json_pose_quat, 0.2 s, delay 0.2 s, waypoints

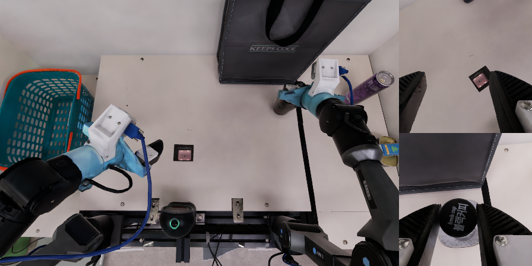R 413 -323 302, 68 -6 -73, -9 -100 -1, 39. L 241 112 387, 51 -37 -78, -59 -81 0, 70. Camera 112 -27 863, 27 1 -96, 0 -100 -1
{"right": {"position": [0.413, -0.323, 0.302], "rotation": [0.014, 0.930, -0.044, 0.365], "gripper": 0.039}, "left": {"position": [0.241, 0.112, 0.387], "rotation": [0.105, 0.896, -0.291, 0.318], "gripper": 0.070}}

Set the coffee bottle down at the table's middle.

{"right": {"position": [0.394, -0.299, 0.327], "rotation": [0.015, 0.930, -0.045, 0.365], "gripper": 0.000}, "left": {"position": [0.241, 0.113, 0.386], "rotation": [0.103, 0.896, -0.291, 0.319], "gripper": 0.071}}
